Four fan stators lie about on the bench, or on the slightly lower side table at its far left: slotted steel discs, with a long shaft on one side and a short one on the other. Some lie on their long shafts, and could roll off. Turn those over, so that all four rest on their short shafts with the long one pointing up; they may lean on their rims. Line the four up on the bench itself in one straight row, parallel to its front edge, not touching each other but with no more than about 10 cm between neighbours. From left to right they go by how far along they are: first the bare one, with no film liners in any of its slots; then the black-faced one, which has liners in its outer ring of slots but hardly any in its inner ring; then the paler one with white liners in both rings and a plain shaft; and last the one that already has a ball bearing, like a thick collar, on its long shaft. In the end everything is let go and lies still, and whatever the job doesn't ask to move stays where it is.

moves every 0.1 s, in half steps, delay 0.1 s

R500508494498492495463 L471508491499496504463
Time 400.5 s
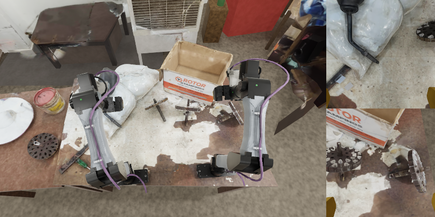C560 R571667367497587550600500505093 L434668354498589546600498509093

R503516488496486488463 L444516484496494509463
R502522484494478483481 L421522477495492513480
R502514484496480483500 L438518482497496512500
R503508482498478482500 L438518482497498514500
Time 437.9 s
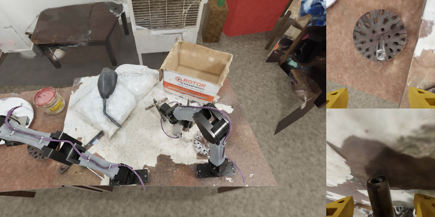C560 R534741369545583532417525550056 L333696323471594518593523527056

R503494508
R501494507
R503494508
R503494508
R503494508505500498460
R503494508505500498460
R503494508505500498473
R501494509506502500489
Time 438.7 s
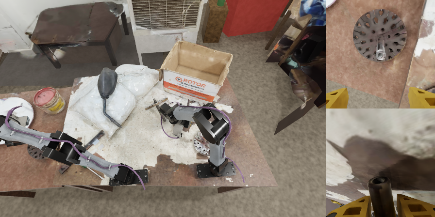C560 R534740369545583532417526548021 L333696323471594518593523527056

R501494509506504500490
R499496508507506503492
R499496508507504503493
R499496508507504503493
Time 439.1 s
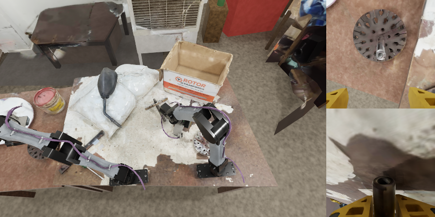C560 R535740369546583532417527548018 L333696323471594518593523527056

R496466522516504502490
R493434538526502500490
R494402547535500499490
R493370555544500498490
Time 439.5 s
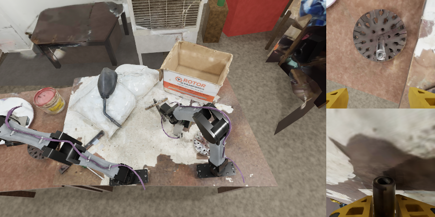C560 R535740369546583532417527548018 L333696323471594518593523527056

R482356534539496498504
R484358535539496498500
R478348517537492500500
R469360492529494507500
R461370469521496513500
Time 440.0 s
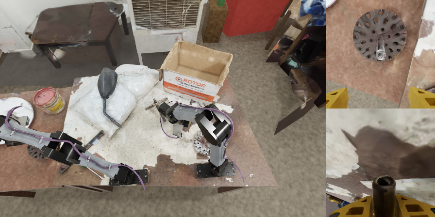C560 R533736367544584532415527546017 L333696323471594518593523527056

R465380475520500514500
R462380476518510524500
R461380478515518532500
R470378490515528538500
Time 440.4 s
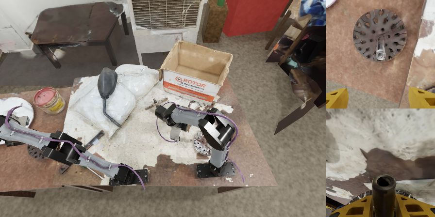C560 R527731358538589526413524544018 L333696323471594518593523527056

R477380497514532540500
R503384525514534540500
R525392546515538538500
R537402558510536539500
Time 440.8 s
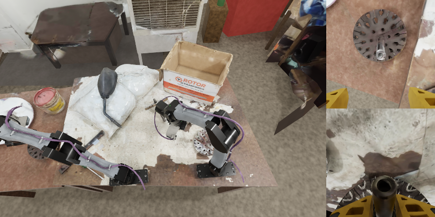C560 R524725356526595518417513554018 L333696323471594518593523527056

R544408558509534538500
R546422553509524532500
R544436547508514523500
R536450545511506515500
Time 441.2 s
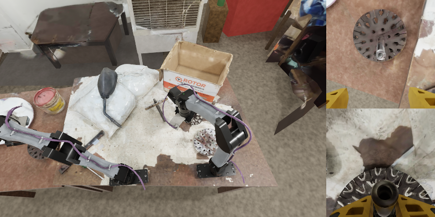C560 R529720363510599510427500569017 L333696323471594518593523527056

R532462543512500509500
R534448556526500500490
R541432575542504491490
R537434571544504487490
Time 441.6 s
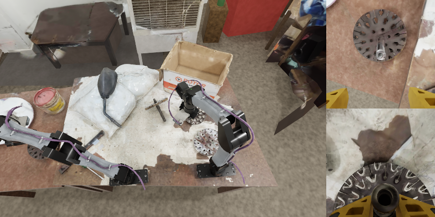C560 R533718366503600507429497570017 L333696323471594518593523527056

R535434568544504487490
R534436565542506487490
R533436563542506487490
R531436562542506487490
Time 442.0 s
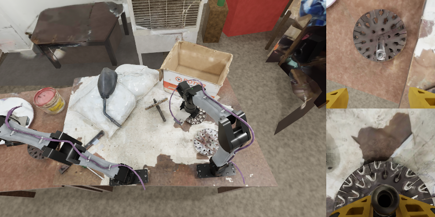C560 R533718366503600508429497570018 L333696323471594518593523527056

R531436562542506487490
R531436562542506487490
R529436561542506487490
R529436561542506487490
R529438561539506488490
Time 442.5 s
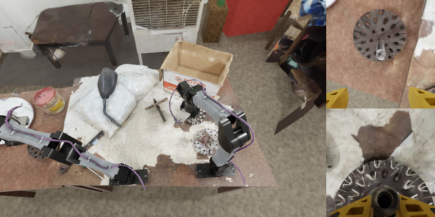C560 R533718366504600508429497570018 L333696323471594518593523527056

R537426564531504497490
R544414567521504506490
R542404566522504504490
R535396563528504500490
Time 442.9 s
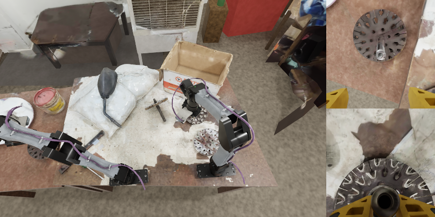C560 R537717369500600504432497573017 L333696323471594518593523527056

R520382547531502497490
R513368537532504500490
R513352531533510503490
R509360538539508505490
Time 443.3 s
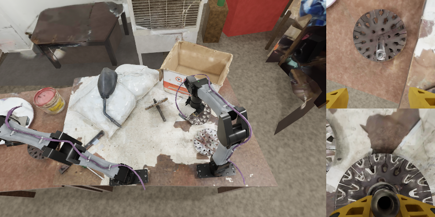C560 R540714368502600497433503574017 L333696323471594518593523527056

R515358534538512507490
R526354521535520510490
R525362519535518510490
R500500500500500500490
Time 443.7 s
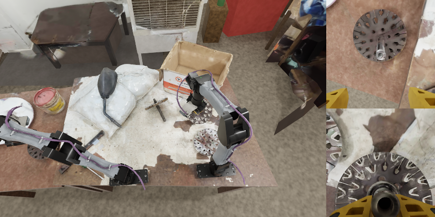C560 R541711368501600496434504575017 L333696323471594518593523527056

R500500500500500500490
R493502512507498499490
R494482519513500501490
R487476523516498502490
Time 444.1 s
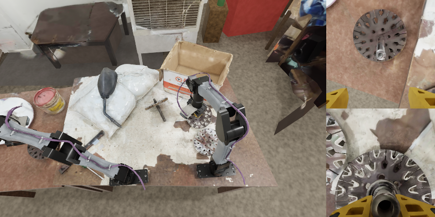C560 R542717367501599488436510576017 L333696323471594518593523527056

R485476522515498500490
R485476522515498500490
R491476518513498499490
R501474513512500498490
R505474509510500497490
R505474509510500497490
R505474509510500497490
R505474509510500497490
R503474508510500497490
R503474508510500497490
R503474508510500497490
R503474508510500497490
R503474508510500497490
R503474508510500497490
R503474508510500497490
R503476508510500497490
R503476508509500499490
R503476508509500499490
R503476508509500499490
R503476508509500499490
R503476508509500499490
R501476507509500499490
R501476507509500499490
R501476507509500499490
R501476507509500499490
R501476507509500499490
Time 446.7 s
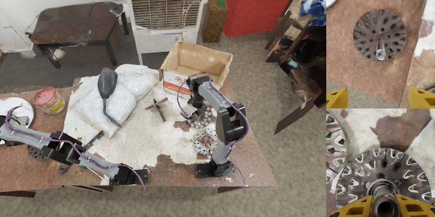C560 R543717367502599488436510576018 L333696323471594518593523527056

R501478507509500499490
R500478506506500500490
R499478504506500500490
R499478504506500502490
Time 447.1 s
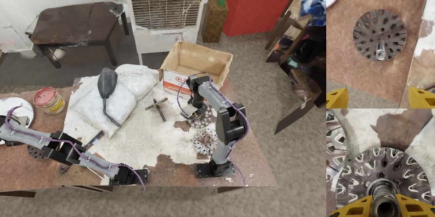C560 R543717367503599489436510576018 L333696323471594518593523527056

R497480501
R497482501
R500500500500500500490
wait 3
R506464513515500500490
R509428525529500497490
R510418517522506500490
R500500500500500500490
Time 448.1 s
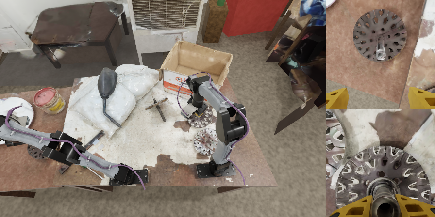C560 R543716368504599490436510576017 L333696323471594518593523527056

R500500500
R501522503
R501522498
R501522498
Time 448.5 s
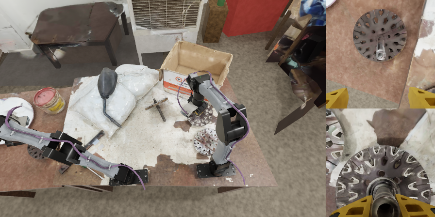C560 R543714369503600492436508576017 L333696323471594518593523527056

R497510501493508512490
R493500506490516526490
R486486507488522541490
R482474512487526549490
R475464514489526556490
R465458512491526561490
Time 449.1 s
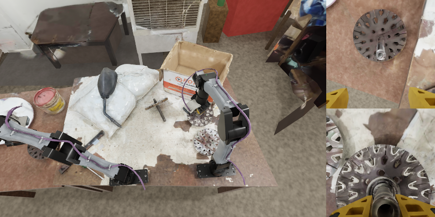C560 R545712370492599490444504583017 L333696323471594518593523527056

R458456509491524565490
R452450502492524570490
R449432497494524569490
R451414493499524568490
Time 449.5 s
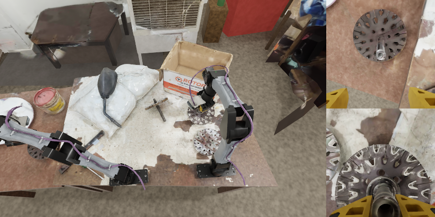C560 R548709372475596490456498590017 L333696323471594518593523527056

R455390489502530570490
R459370484507536574490
R472368474506544567490
R481372467503548562490
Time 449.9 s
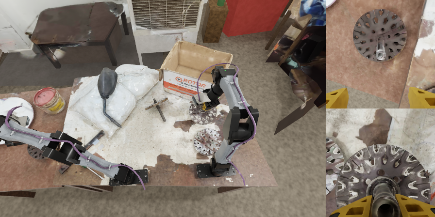C560 R552701371464593496471494596017 L333696323471594518593523527056

R496398466502548555490
R507424473502548550490
R495444485504538549490
R500460500509534547490
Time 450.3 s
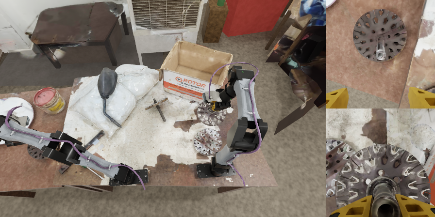C560 R561693365463593503493494600017 L333696323471594518593523527056

R507472509513532544490
R513478511515530543490
R525482514517534539490
R528482516519532538490
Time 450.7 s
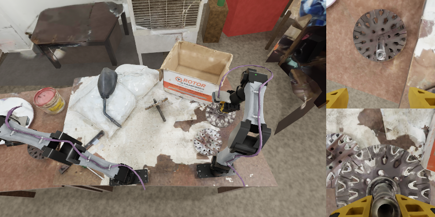C560 R572692362464593508511495599017 L333696323471594518593523527056

R527482519521530534490
R527486513523530533490
R529492509524530531490
R526494506525530529490
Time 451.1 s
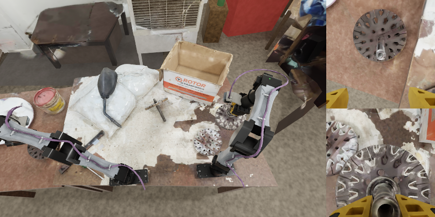C560 R586693359468594514532496595017 L333696323471594518593523527056

R526496500528530526490
R528496494530530523490
R523494496532528521490
R523494492534528518490
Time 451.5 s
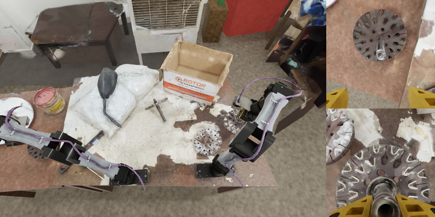C560 R595695352472594519547497588017 L333696323471594518593523527056

R524498488535530514490
R519498495535526514490
R520506493534526511490
R522516494535526510490
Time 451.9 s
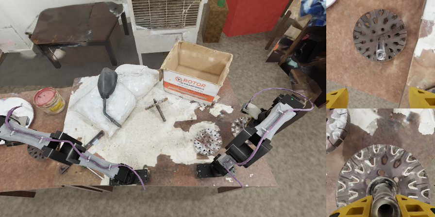C560 R604697341480595523565495576017 L333696323471594518593523527056

R515516506538520508490
R507530520536510508490
R501542535537500504490
R500548549541496506490
